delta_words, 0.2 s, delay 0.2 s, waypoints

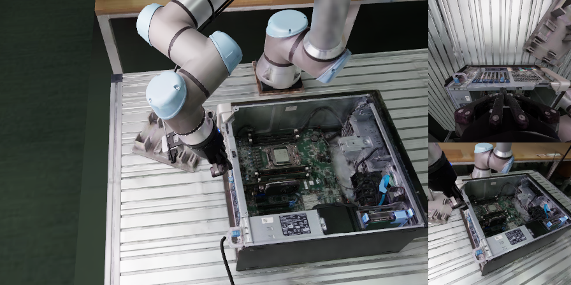R 31 837 491, 37 93 5, -11 -1 99, 2. Camera 1055, 0 83 55, 100 0 0

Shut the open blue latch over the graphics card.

R left 8 down 57 away 1 tipright 3 close 2
